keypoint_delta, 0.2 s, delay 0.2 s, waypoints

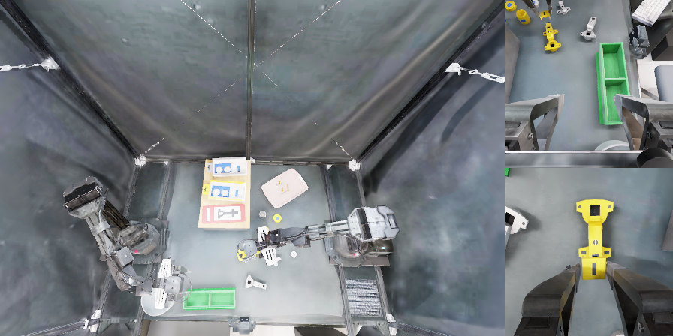R 49 1065 120, -41 90 -11, -26 0 97, 24. L -220 956 -6, 60 80 0, -1 1 -100, 62. Camera 1135, 2 90 44, 100 -3 0

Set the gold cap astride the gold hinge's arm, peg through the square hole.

R502512506495501525508501478 L500500500499501496499501505
